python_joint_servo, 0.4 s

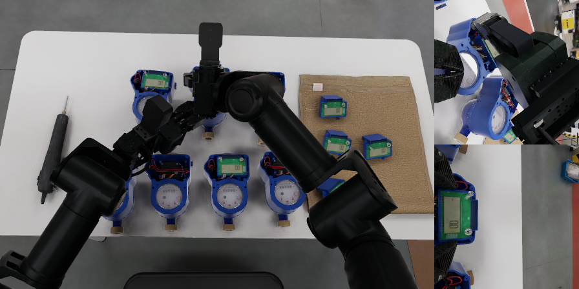R joints -53 -5 49 -65 -83 42 -64, 623 -6 112, 59 -3 -81, -2 -100 2, 71. L joints -12 23 -27 -106 16 37 -16, 533 17 114, 65 -61 -45, -69 -72 -1, 0. Camera 146 1 958, 33 -2 -94, 1 -100 3
right.servo_j([-0.923, -0.088, 0.858, -1.140, -1.456, 0.740, -1.111])
right.gripper.move(0.071)
left.servo_j([-0.207, 0.400, -0.472, -1.858, 0.279, 0.648, -0.275])
left.gripper.move(0.000)

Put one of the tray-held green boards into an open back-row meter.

right.servo_j([-0.920, -0.087, 0.859, -1.132, -1.450, 0.737, -1.109])
right.gripper.move(0.063)
left.servo_j([-0.209, 0.399, -0.472, -1.856, 0.281, 0.658, -0.276])
